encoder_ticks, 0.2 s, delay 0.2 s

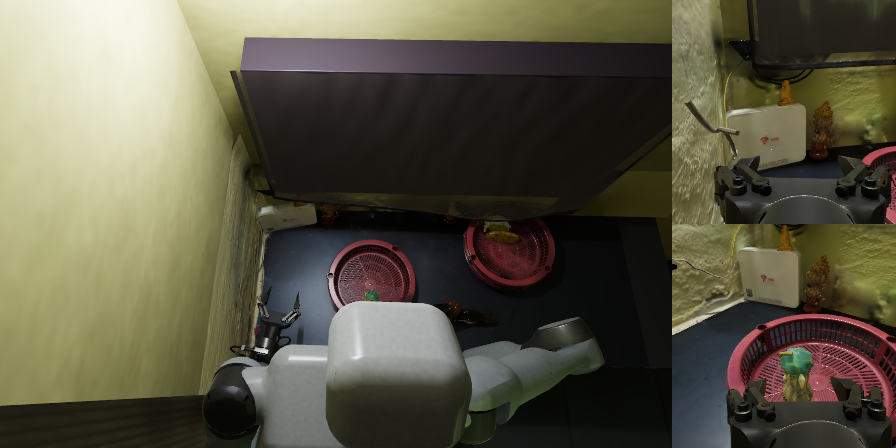R joints -27 31 -95 106 38 31 45, 263 -110 125, 68 54 -50, 62 -79 0, 75. L joints 112 -78 -31 -109 -4 -17 3, 298 208 204, 95 -16 -26, -16 -99 -1, 89. Camera 18 21 1540, 36 2 -93, 3 -100 -1
1746,2406,969,3257,2485,2403,2563,75,3317,1158,1696,811,1998,1853,2082,89

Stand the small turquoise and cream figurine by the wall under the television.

1743,2424,979,3238,2500,2398,2557,76,3317,1158,1696,811,1998,1853,2082,89
